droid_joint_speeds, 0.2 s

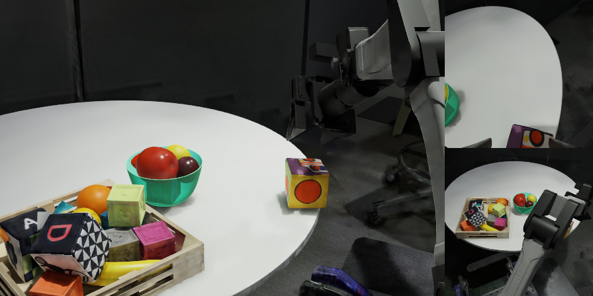R joints -60 133 100 -8 -20 1, 342 -482 135, 65 -45 -61, -69 -68 -24, 74. Camera 41 496 577, 40 -81 -42, -90 -44 0

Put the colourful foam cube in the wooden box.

[-0.01, 0.47, 0.60, -0.08, -0.02, 0.01, 0.00]
